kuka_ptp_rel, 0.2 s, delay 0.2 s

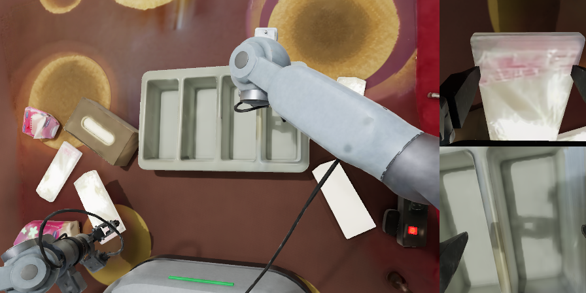R joints -4 56 -60 77 134 -31 59, 494 -160 150, 9 -1 -100, -9 -100 0, 101. L joints 26 -15 81 -123 58 23 50, 123 314 130, 10 11 -99, -55 84 3, 76. Camera 294 -199 901, 9 23 -97, 2 -97 -23

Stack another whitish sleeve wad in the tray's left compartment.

R: PTP_REL {A1 0.10, A2 -3.99, A3 0.06, A4 -1.87, A5 -2.70, A6 -1.65, A7 -4.69}
R: GRIP(101.4)
L: PTP_REL {A1 -2.65, A2 -4.85, A3 -5.04, A4 2.79, A5 -1.96, A6 -8.62, A7 4.23}
L: GRIP(34.2)
